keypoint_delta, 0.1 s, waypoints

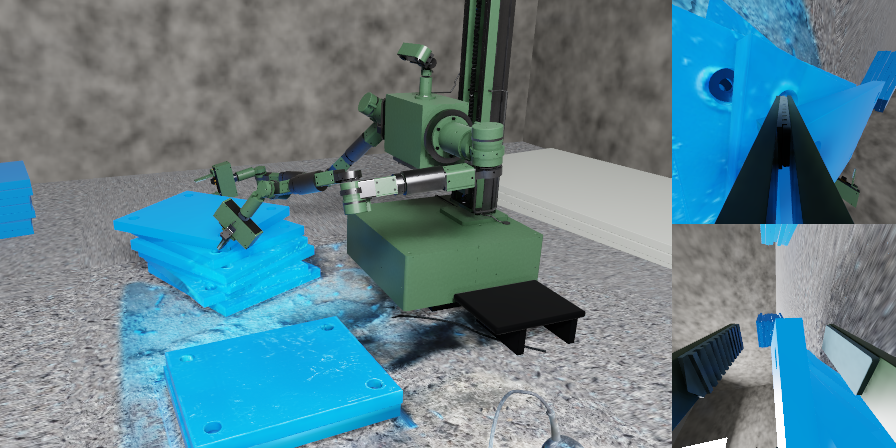R -581 725 2426, -85 17 -49, 15 98 9, 74. L -377 733 1805, -56 77 30, -70 -63 33, 0. Camera 965, 0 34 94, 100 0 0

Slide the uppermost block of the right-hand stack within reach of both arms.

R500500500501504501499496500 L509498501501498505501498505
